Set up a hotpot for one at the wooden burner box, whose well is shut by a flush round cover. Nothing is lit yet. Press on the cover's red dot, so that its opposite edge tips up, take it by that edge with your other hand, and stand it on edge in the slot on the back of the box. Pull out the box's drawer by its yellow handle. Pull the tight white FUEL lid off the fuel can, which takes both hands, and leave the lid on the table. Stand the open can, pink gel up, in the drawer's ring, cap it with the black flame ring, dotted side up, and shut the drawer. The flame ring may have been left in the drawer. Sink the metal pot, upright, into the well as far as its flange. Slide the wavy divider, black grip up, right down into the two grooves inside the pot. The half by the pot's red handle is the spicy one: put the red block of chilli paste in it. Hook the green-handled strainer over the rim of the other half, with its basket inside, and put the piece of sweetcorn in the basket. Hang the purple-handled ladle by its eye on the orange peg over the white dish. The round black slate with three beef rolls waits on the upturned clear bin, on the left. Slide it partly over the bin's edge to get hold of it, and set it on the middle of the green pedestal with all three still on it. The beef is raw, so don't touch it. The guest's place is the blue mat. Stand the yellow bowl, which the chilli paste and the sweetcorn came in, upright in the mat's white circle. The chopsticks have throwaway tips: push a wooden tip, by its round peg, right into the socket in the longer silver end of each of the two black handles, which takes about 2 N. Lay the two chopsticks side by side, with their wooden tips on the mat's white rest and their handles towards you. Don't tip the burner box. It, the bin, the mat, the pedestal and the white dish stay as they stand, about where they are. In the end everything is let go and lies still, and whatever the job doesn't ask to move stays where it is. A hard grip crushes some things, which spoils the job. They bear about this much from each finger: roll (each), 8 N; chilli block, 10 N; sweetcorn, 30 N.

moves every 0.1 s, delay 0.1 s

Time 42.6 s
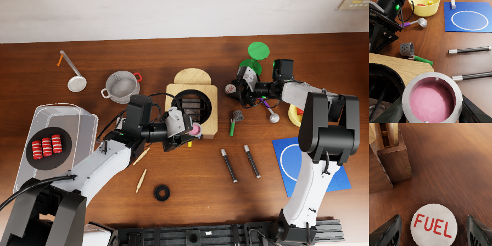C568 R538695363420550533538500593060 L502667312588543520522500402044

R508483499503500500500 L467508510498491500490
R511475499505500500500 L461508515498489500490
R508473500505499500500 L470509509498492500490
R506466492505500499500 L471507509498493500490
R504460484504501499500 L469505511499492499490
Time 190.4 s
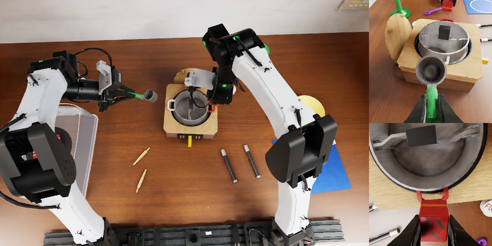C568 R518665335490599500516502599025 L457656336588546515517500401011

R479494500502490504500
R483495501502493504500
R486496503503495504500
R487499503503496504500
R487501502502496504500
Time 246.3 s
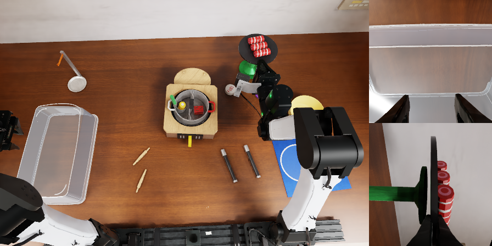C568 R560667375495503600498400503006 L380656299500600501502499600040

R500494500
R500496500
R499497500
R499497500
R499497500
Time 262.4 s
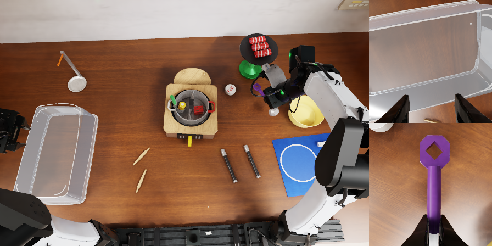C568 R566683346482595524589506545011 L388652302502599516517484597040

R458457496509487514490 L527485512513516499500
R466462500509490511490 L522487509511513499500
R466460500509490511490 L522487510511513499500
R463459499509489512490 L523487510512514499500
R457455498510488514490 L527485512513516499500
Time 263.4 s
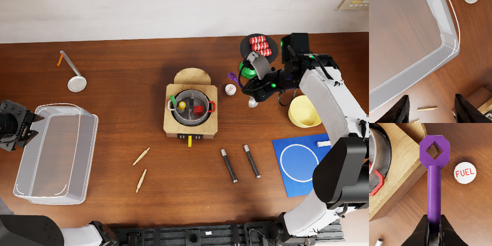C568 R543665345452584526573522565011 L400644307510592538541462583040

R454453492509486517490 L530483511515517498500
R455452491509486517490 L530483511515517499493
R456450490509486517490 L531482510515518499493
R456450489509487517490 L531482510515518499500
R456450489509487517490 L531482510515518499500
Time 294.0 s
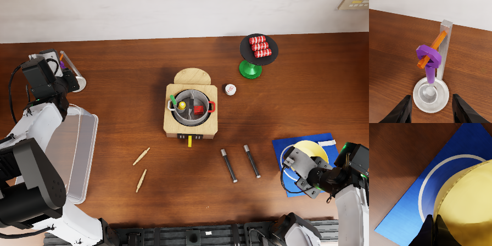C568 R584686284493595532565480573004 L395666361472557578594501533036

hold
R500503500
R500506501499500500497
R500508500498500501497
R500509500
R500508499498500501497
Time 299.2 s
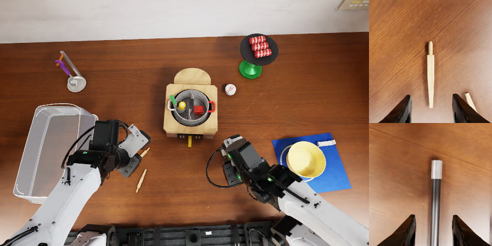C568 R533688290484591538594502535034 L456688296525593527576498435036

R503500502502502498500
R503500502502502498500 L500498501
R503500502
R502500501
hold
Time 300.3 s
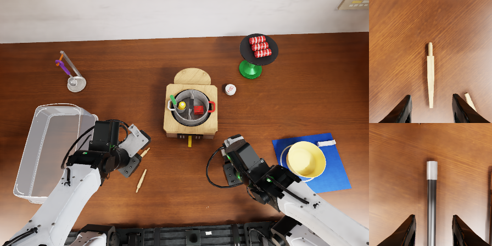C568 R534688291486591540594500533034 L456688296525593528576499435036

R505517498495500498500 L500517495495499502500
R502515501 L500520496495499502500
R498512506500500501500 L501517502
R498513507 L501518503498498501500
R501510503 L499515499497498502500
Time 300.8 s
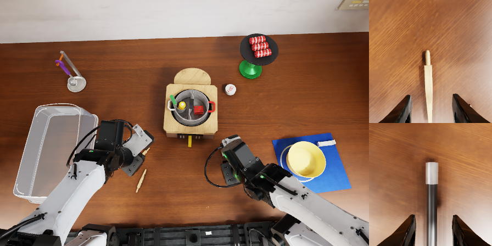C568 R533694292487591538595500533034 L458692298526593527575499433036

R500508503 L498513498497498502500
R499506504500498501500 L499512500498498502500
R498507505 L499513501
R499507504 L498514500498498502500
R498508504499498500500 L498514500498498502500
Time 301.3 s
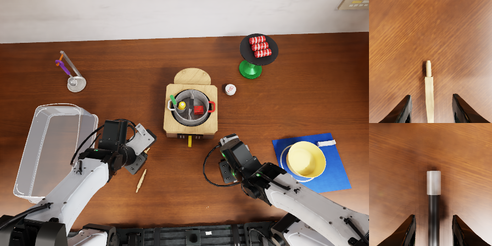C568 R532696294486591540595500533034 L460694300527592529574499433036

R498507504 L498513499498498502500
R500505502 L497511497497498502500
R502504500 L496510496497498502500
R501502500 L495509496497498502500
R501502500 L495508496497498502500
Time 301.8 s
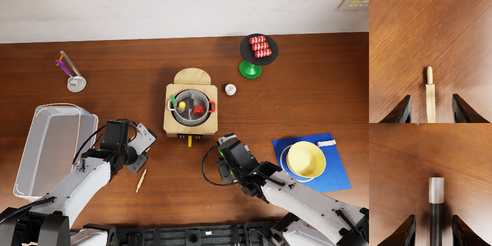C568 R531698295486591540594500533034 L460696300527592530574500433036

R501502499 L496508496497498502500
R501502500 L496508496497498502500
L496506497497498502500
L497503499
L498501500
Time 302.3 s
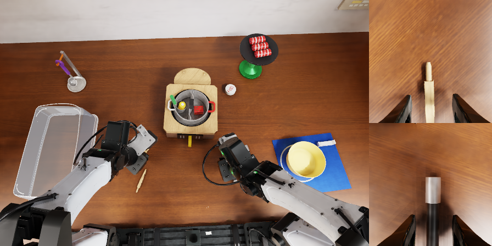C568 R532698296487591540594499533034 L460697299526593528575499434036

hold
hold
R500500500501500500466 L500500500500500500465
R500499500501500500466 L500500500500500500465
R501500500500500500489 L500500500500500500488
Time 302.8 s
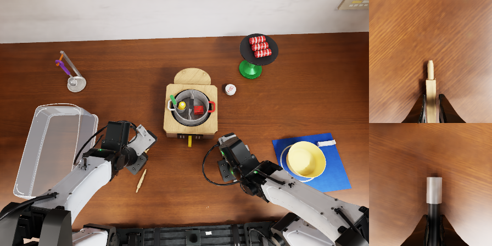C568 R531698296486591539594500534011 L459698299525593528576499434010

R500500499500500500491 L500500500500500500495
R500500499500500500491 L500500500500500500495
R501500499500500500491 L500500500500500500495
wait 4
R494480507504500503491 L502483507505501499495
R488460514507499507491 L503466515510502499495
R481452513502496512491 L506462509512507499495
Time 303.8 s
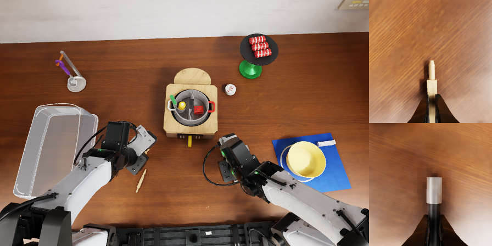C568 R532698295486591539594500534011 L459698299525593527576499434007

R473450512497492516491 L509462505514512499495
R470458505491489518491 L510472500515517500495
R468463499489486519491 L511477500517519500495
R465463499489485521491 L512483499518521501495
R464463499489485522491 L513484499519521501495
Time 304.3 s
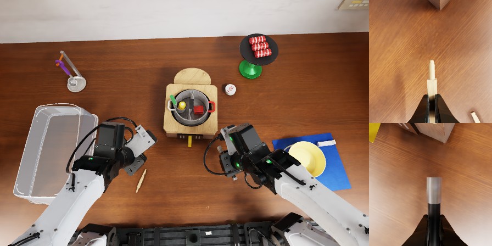C568 R526684295469591527590519540011 L460686300528588539567512427007

R464464499489485523491 L513484501520521501495
R464463499489485523491 L511483502520521501495
R464462499490484524491 L512483501519521501495
R463461499490484524491 L513483501520522501495
R464461499490485525491 L512483501520522501495
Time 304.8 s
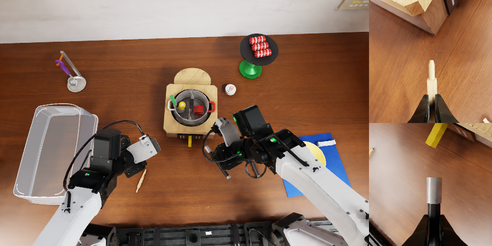C568 R516675293446584504575546547011 L463681301536577553549532419007

R465460499490485525491 L511483500520521501495
R466459499490486525491 L511484500520521501495
R466458499490486525491 L512485500519521501495
R468461497489486524491 L512486499519521501495
R470464494487487524491 L512485499520521501495
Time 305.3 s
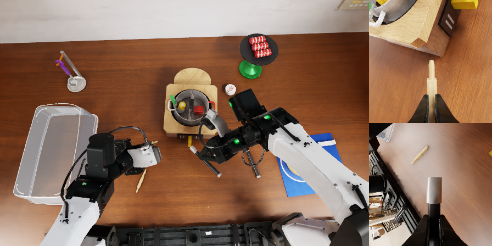C568 R506664290428567481553571546011 L466676303547564561530553421007

R478472497492491519491 L512483498520522501495
R484478501497494514491 L512482498521522501495
R489481503501497509491 L512481498522522501495
R491485504501498507491 L513483497521522501495
R493487504501499505491 L513483497520522501495
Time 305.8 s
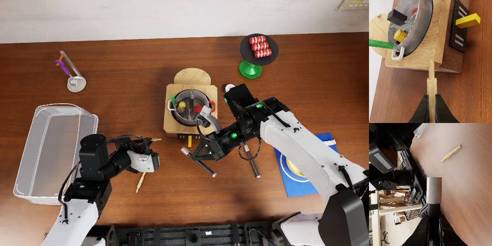C568 R501659288421553469539582542011 L469670305560549563512573432007

R494488504501499505491 L513482497521522501495
R495491504501499504491 L512479498522521501495
R497495502 L511477499523521501495
R498498501 L513477497523522500495
L515477496523523500495
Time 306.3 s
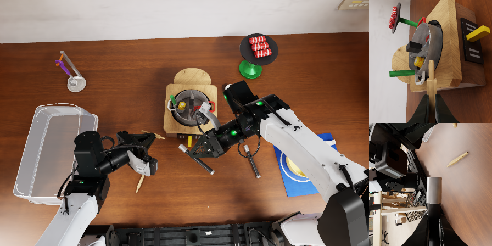C568 R499656289419550469535583544011 L473665307572536559499586449007

L516477495523522501495
L515477495524520502495
L514478495520515501495
L513482494514510500495
L511485494510507500495
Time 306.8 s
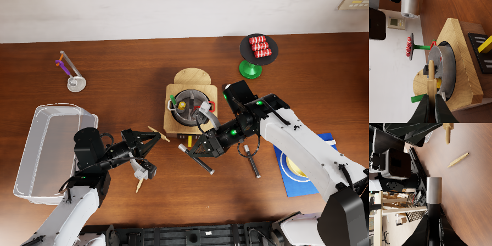C568 R499656290419550469534583543011 L477660306584524549488596473007

L511488492507506500495
L511488492507505500495
L511489491507504500495
L508491493506503500495
L505495494504501500495
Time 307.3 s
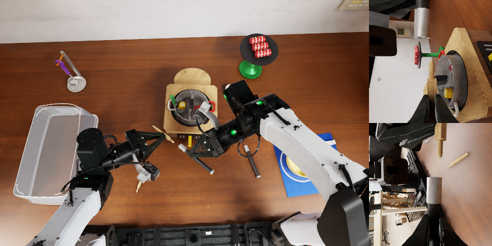C568 R499656290419550469534583543011 L481657304586521546487597481007

L503497496
L502498497
L501497497
L501497497
L501498498
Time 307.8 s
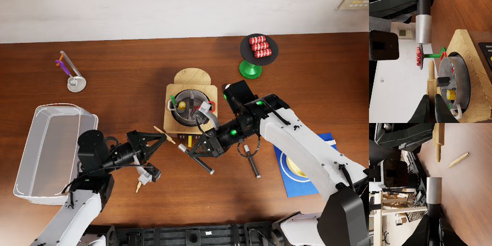C568 R499656290419550469534583543011 L482656303586520547486598483007

L501499499
hold
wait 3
L502498500
L505496500
L506495500500501501495
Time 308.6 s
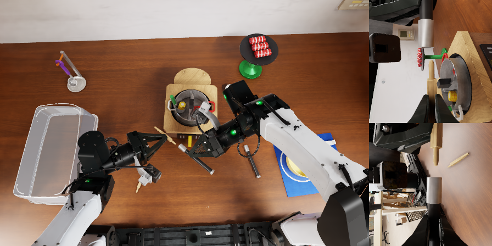C568 R499656290419550468534583543011 L482656303586520546487598484007

L505496500
L503496502
L501495504
L499496504
L499495504
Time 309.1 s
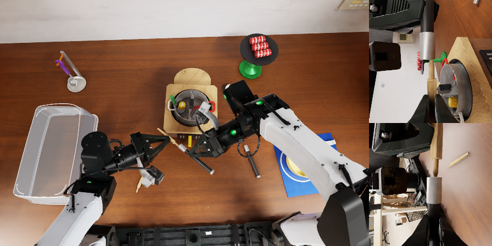C568 R499656290419550468534583543011 L484656301587520545486598483007

L499495504
L499495504
L500494504
L500495503
L500497502
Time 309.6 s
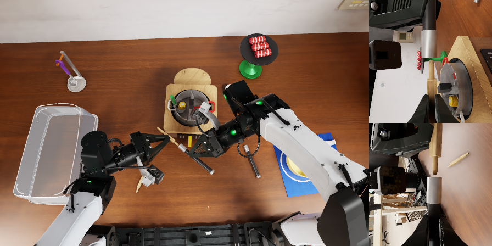C568 R499656290419550469534583544011 L484655302587521545486598483007

hold
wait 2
L502500499501501500495
L505500497501502500495
L506500496
L506500496501503500495
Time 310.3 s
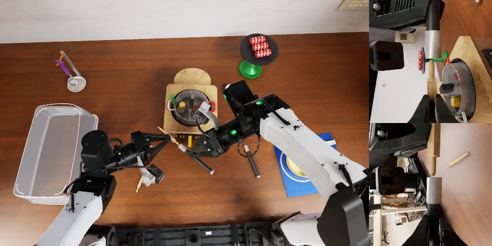C568 R499656290419550469534583544011 L485655302587520545485598484007

L507500495501503500495
L507500495500503500495
L509500493500505500495
L511499491501506499495
L510498492501505499495
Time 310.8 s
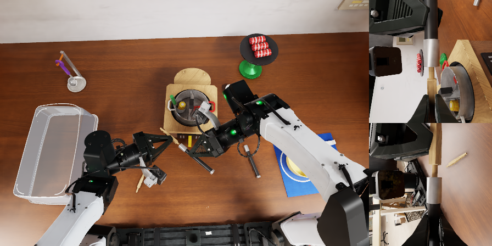C568 R499656290420551469535583544011 L486655301587521544485597483007

L510498491501506499495
L511498491501506499495
L510498491501506499495
L508498493501505499495
L506498494501504499495
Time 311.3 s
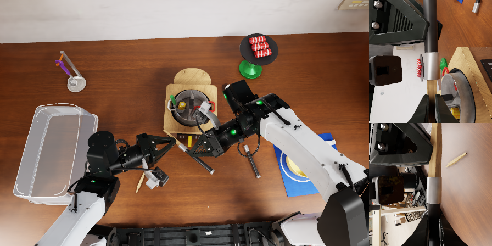C568 R499656290420551469535583544011 L488655300588522541484597484007

L506498494501504499495
L506498494501504499495
L506498494501504499495
L506498494501505499495
L506498494501504499495
L506497494501505499495
L506497494501504499523
L506497494501504499523
L505498495501504499515
L500498499
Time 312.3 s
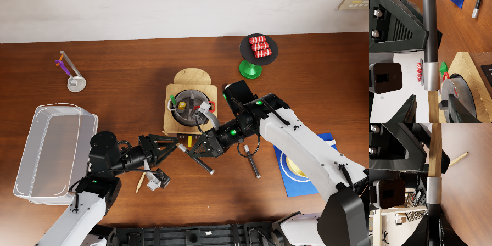C568 R499656290419550468535583543011 L490655299590521539484597484028

hold
hold
hold
hold
L488496498503499500500
L477492496506498500500
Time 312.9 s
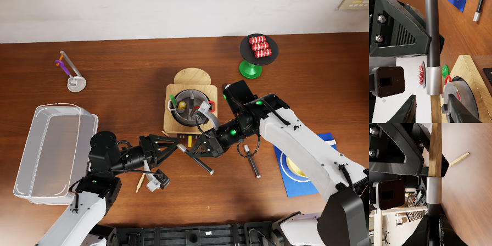C568 R499656289419550468534583543011 L490654298591520537484598485028

L473495491501494499500
L477503485494492499500
R514499505505503497491 L483515484485489498500
R527497510509506495491 L487524486479486498500
R540495511513507492491 L488523493479484497506
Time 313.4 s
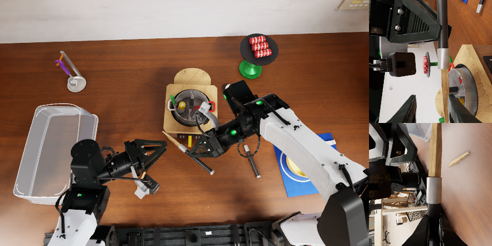C568 R500656290419550469535583543011 L482651294588519544486598484028

R546493510515508491491 L488520499482482498506
R546495508516506490491 L489518501483483498500
R547497505514506489491 L490520501483483498500
R548499502512505488491 L491521500483484498500
R549498501511506487491 L490521499483484498500
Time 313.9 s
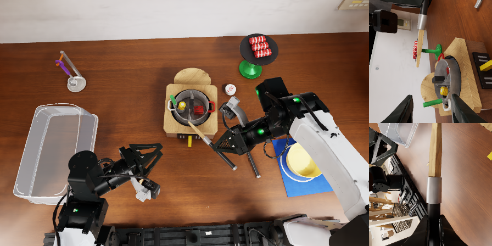C568 R515653293421559483547575546011 L480651293581523554493595470034

R534499501510503490491 L491520500487487499500
R535499501510503490491 L491520501487487499500
R540498500508504489491 L491523499485487499500
R548496501509505487491 L491523498484485498500
R534496502510502489491 L492520499487488499500
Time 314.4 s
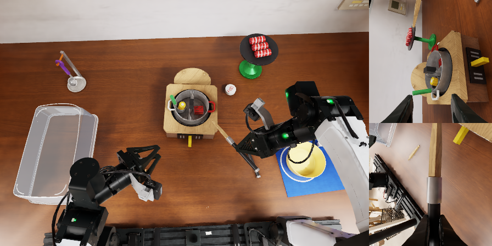C568 R532652293428569493560567543011 L478653291574529561500591458034

R535496503510502489491 L491521500487487499500
R540497501509503489491 L490522499485486499500
R548497501508505487491 L490521498485485498500
R549500499509504487491 L489520499485484498500
R549503498508504486491 L488519499485483498500
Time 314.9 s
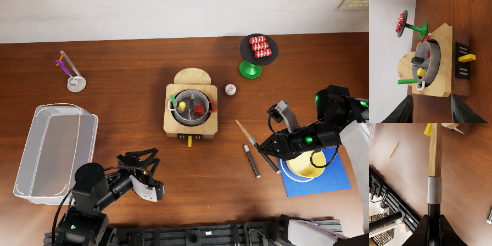C568 R547653293435576502570559540011 L477656290567536565507584446034

R548506497507504487491 L488518499485483499500
R547508495507503486491 L487515500486483499500
R547510494507503486491 L487512501487482499500
R545512493506503487491 L488507502489483498500
R544516491505503487491 L488507502488482498500
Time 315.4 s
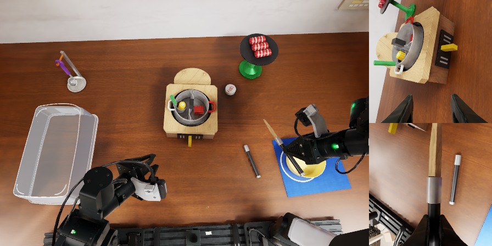C568 R563655293444582512579549536011 L475662288559547566516574434034

R544519491504503487491 L487509501487482499500
R540519490503503488491 L488510501487483499500
R540521490502503489491 L487510501488482499500
R540524490501503490491 L487510500487482500500
R537525490500503491491 L488509500488483500500
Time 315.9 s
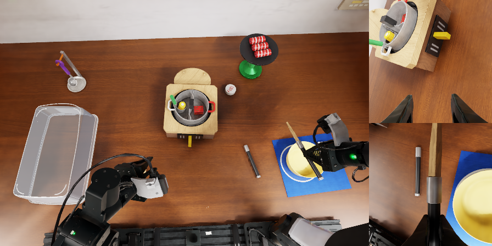C568 R581661292456587523588536531011 L473665286549557566528561426034

R536527490501503491491 L487508501489482499500
R536528492502504491491 L487509500489482499500
R533526492501504493491 L488508499489483500500
R533527493501504493491 L488507500489483500500
R535527495502504492491 L488507500490483500500
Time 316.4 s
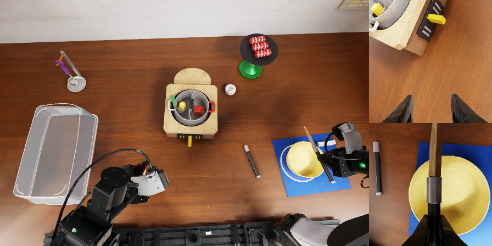C568 R595670291466589531593527526011 L471668284540566564540550423034

R536528495502505491491 L488507499490483500500
R536527494502505491491 L488508498490483500500
R537527494502505491491 L489507499490483500500
R537527495502505491491 L489507499490484500500
R525520494500503494491 L490505500493487500500
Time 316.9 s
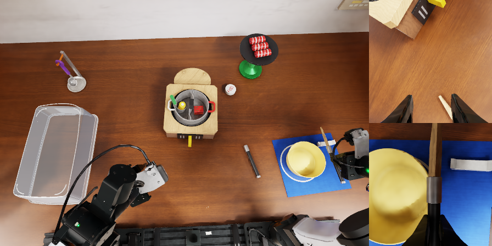C568 R612680293481589542597512519011 L468671282531575558553537424034

R523521494500503494491 L489506498492486500500
R528524496501504492491 L488508497489483500500
R525529496500503493491 L487510496486480500500
R516530496499502496491 L486510496485478499500
R507521495498501498491 L487509495485478499500
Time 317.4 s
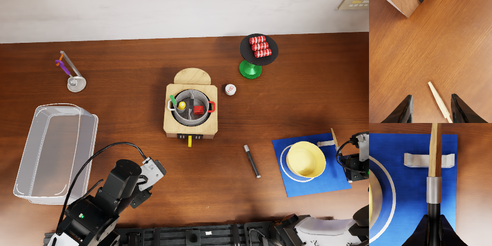C568 R623688295491588547599502516011 L466674280524583551563526427034

R503512493497501499491 L488509495485478499500
R503506492497501498491 L487509495485478499500
R503505493498501498491 L486510495486478499500
R503505493498501498491 L487510494485478499500
R503505493498502498491 L488510493485479499500
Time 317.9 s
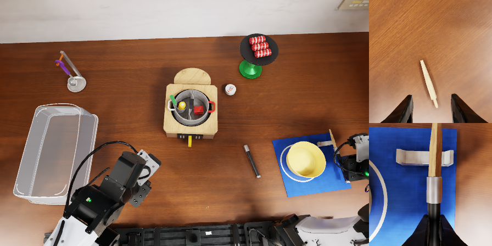C568 R624692295491588547599501516011 L463678277514593534580510441034

R503504494498501499491 L488511493485479499500
R502502496 L488512493486481500500
R502501498 L490510493489484500500
L493509496493489500500
L495509498496492501500
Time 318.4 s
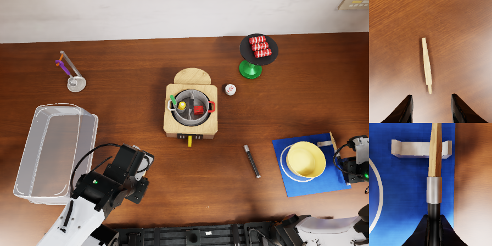C568 R625693293493589546599500515011 L459683274508598519591500458034

L495510498497494501500
L495512498498495501500
L494514497497496502500
L492515494496496503500
L491514491495496503500
